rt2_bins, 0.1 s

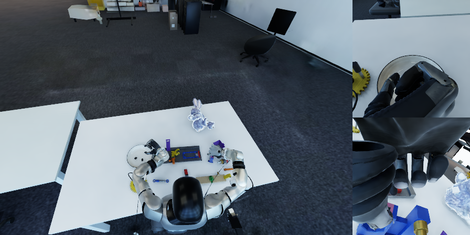R 343 -237 82, 25 -11 -96, -33 -95 2, 29, tips 6 -76 135, 5 -117 133, 13 -77 86, 27 -80 86, 39 -82 70. L 378 225 117, -10 91 -41, 99 10 -2, 41, tips 6 67 136, 2 120 134, 10 78 85, 25 81 82, 38 84 71. Camera -129 50 1011, 66 -4 -75, -4 -100 2

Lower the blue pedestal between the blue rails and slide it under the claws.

0 129 128 126 128 128 128 158 128 128 128 128 128 128 128 128 128 128 128 128 128 128 128 128 128 128 128 128 128 114 128 128 128 128 128 128 128 128 128 128 128 128 128 128 128
